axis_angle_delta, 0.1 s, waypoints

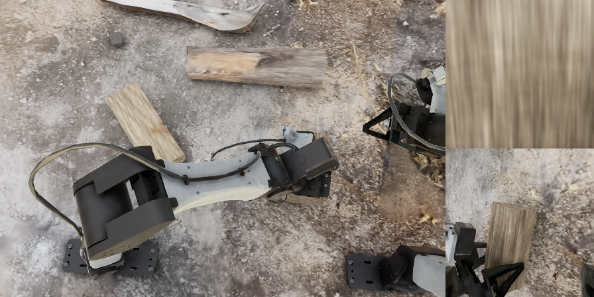R 250 -236 199, 28 49 -82, -1 -86 -52, 91. L 191 -113 52, 20 -45 -87, -15 -89 43, 90. Camera -2 61 768, 34 2 -94, 5 -100 0

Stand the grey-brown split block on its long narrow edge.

right position: 0.5 2.7 -0.4; rotation: 0.99 -0.11 0.12 8.1; gripper: 9.1
left position: 1.1 -1.1 3.2; rotation: -0.86 -0.07 0.50 9.4; gripper: 4.9
